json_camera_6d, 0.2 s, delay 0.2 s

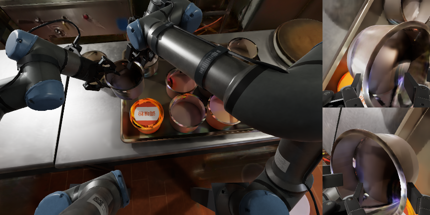R -110 -172 671, -44 69 57, 66 -18 73, 63. L -197 -114 644, 46 11 88, 64 -73 -24, 62. Camera 766, 0 -44 -90
{"right": {"position": [-0.110, -0.172, 0.671], "rotation": [-0.608, -0.702, 0.371, 0.658, -0.184, 0.730], "gripper": 0.063}, "left": {"position": [-0.197, -0.114, 0.644], "rotation": [-0.614, -0.680, 0.400, 0.644, -0.725, -0.244], "gripper": 0.062}}

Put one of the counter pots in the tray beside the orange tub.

{"right": {"position": [-0.092, -0.187, 0.678], "rotation": [-0.632, -0.684, 0.364, 0.638, -0.193, 0.745], "gripper": 0.061}, "left": {"position": [-0.171, -0.129, 0.651], "rotation": [-0.631, -0.675, 0.384, 0.633, -0.733, -0.249], "gripper": 0.062}}
